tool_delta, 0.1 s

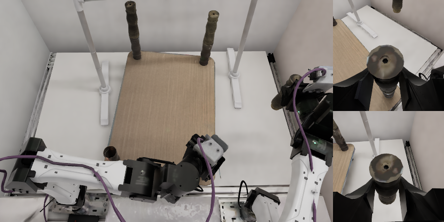R 392 624 442, 4 15 99, 100 1 -5, 36. L 135 624 242, 70 16 69, 70 1 -71, 37. Camera 961, 1 87 50, 100 -1 0

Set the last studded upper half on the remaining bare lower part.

R500500500500500500464 L500520500458502507492
